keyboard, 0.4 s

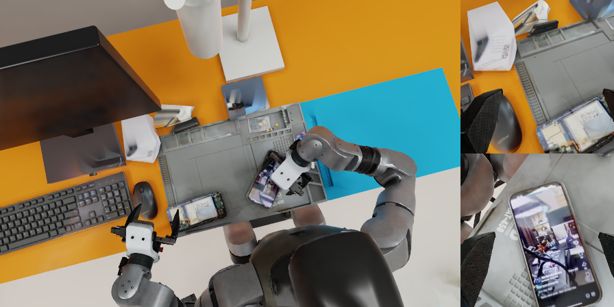R 119 724 4, -41 77 -49, -72 5 69, 82. L -166 632 -62, 12 59 80, 99 0 -15, 82. Camera 801, 0 99 11, 100 0 0

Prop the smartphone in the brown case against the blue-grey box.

R> a29 f24 s17 i1 q13 l4
